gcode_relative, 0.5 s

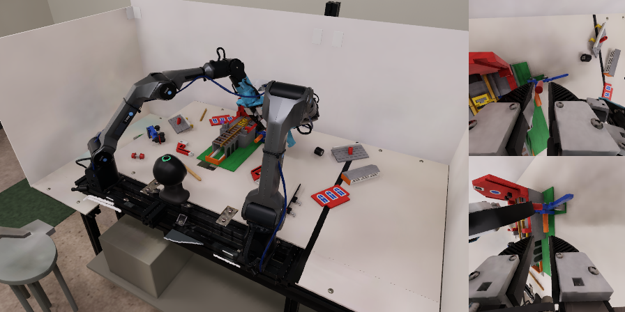R 395 -102 230, 29 68 -67, -2 -69 -72, 26. L 462 -69 237, 24 -43 -87, -30 -89 35, 23. Camera -543 -509 840, 71 40 -57, 49 -87 0

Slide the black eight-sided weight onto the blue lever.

T1 G91 G1 X0.0 Y0.0 Z0.0 A0.0 B0.0 C0.0 S26.5
T2 G91 G1 X-9.8 Y39.7 Z48.5 A0.7 B-4.6 C1.0 S69.8
